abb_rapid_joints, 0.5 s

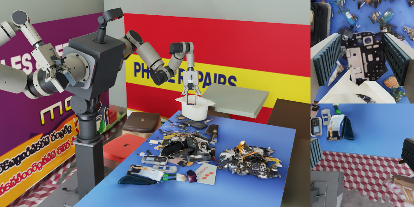R joints 129 30 127 117 128 -93 -138, 176 -513 424, 57 4 -82, 3 -100 -3, 76. L joints -154 -100 126 -93 -30 120 30, 473 230 148, 12 -21 -97, -99 -11 -10, 44. Camera 932 -1612 833, -32 88 -34, 94 35 0
T_ROB_R: MoveAbsJ [129.3,30.3,127.3,116.8,127.9,-93.2,-138.5], vmax, fine, tool0;
T_ROB_R: g_MoveTo 75.6;
T_ROB_L: MoveAbsJ [-154.3,-100.3,126.0,-93.2,-29.9,120.5,30.4], vmax, fine, tool0;
T_ROB_L: g_MoveTo 44.1;

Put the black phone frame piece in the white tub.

T_ROB_L: MoveAbsJ [-153.9,-99.4,124.4,-96.8,-30.0,122.4,32.7], vmax, fine, tool0;
T_ROB_L: g_MoveTo 31.2;
